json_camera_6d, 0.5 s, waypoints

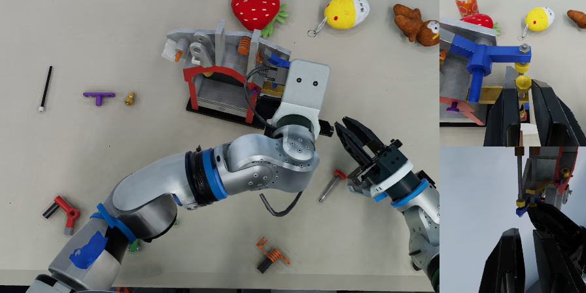R 191 -31 564, -62 -75 21, -78 58 -24, 15. L 119 -88 562, 20 -62 76, 97 22 -8, 13. Camera 663, 0 -36 -93
{"right": {"position": [0.191, -0.031, 0.564], "rotation": [-0.062, 0.314, 0.947, -0.779, 0.578, -0.243], "gripper": 0.015}, "left": {"position": [0.119, -0.088, 0.562], "rotation": [0.118, -0.751, -0.650, 0.972, 0.220, -0.078], "gripper": 0.013}}

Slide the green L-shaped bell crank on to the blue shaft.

{"right": {"position": [0.191, -0.031, 0.564], "rotation": [-0.062, 0.314, 0.947, -0.779, 0.578, -0.243], "gripper": 0.015}, "left": {"position": [0.119, -0.088, 0.562], "rotation": [0.118, -0.751, -0.650, 0.972, 0.220, -0.078], "gripper": 0.028}}
